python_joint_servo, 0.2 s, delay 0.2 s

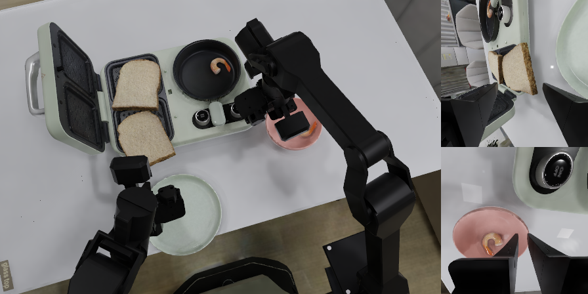R joints 17 126 120 -79 10 -84, 436 -194 91, 12 -15 -98, 98 19 9, 13. L joints -38 80 40 1 -24 73, 340 116 120, 81 -13 -57, -57 9 -82, 64. Camera 148 -2 766, 31 -7 -95, -23 -97 -1
right.servo_j([0.288, 2.207, 2.101, -1.387, 0.180, -1.463])
right.gripper.move(0.013)
left.servo_j([-0.662, 1.392, 0.704, 0.012, -0.411, 1.267])
left.gripper.move(0.064)

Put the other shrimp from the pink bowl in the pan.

right.servo_j([0.230, 2.182, 2.075, -1.407, 0.127, -1.555])
right.gripper.move(0.026)
left.gripper.move(0.065)
